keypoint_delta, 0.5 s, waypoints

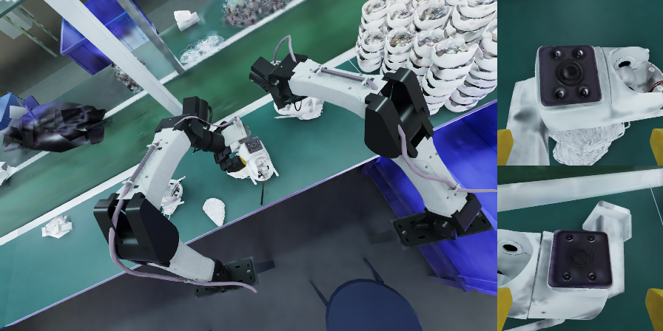R -2 586 491, 23 77 59, 94 -33 6, 94. L -212 587 307, 39 91 16, 30 4 -95, 94. Camera 719, -27 89 37, 96 29 0

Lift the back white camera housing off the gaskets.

R489499500503496508503495503 L505496508504499503515492506
